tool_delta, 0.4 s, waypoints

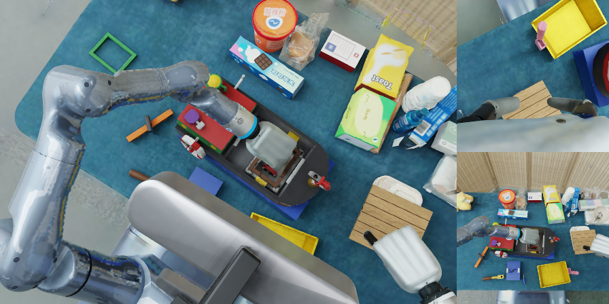R 310 843 -66, -15 98 -10, -56 0 83, 36, tips -15 100 119, -28 132 136, -31 81 85, -49 78 81, -63 79 64. L 78 965 159, -30 95 -13, 80 17 -57, 9, tips 13 102 110, 35 115 131, 29 80 71, 47 78 67, 63 84 55. Camera 1083, 0 99 17, 100 0 0

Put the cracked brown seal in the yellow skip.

R500500500500500500505t500500499i500500500r500500500 L460488420504500497491t500500500
